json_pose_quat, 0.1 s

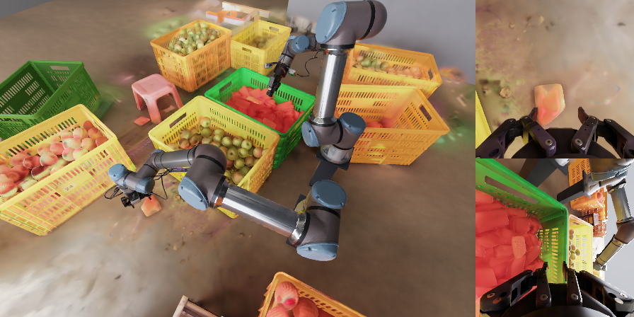R 453 -356 412, 10 70 -71, 10 70 71, 36. L 822 452 88, 0 0 -100, 49 87 0, 88. Camera 106 658 1191, 29 -53 -80, -88 -48 0
{"right": {"position": [0.453, -0.356, 0.412], "rotation": [0.026, 0.065, 0.922, 0.381], "gripper": 0.036}, "left": {"position": [0.822, 0.452, 0.088], "rotation": [0.002, -0.254, -0.967, -0.001], "gripper": 0.088}}

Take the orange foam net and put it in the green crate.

{"right": {"position": [0.470, -0.331, 0.425], "rotation": [0.025, 0.064, 0.922, 0.381]}, "left": {"position": [0.791, 0.454, 0.066], "rotation": [0.006, -0.212, -0.977, 0.028]}}
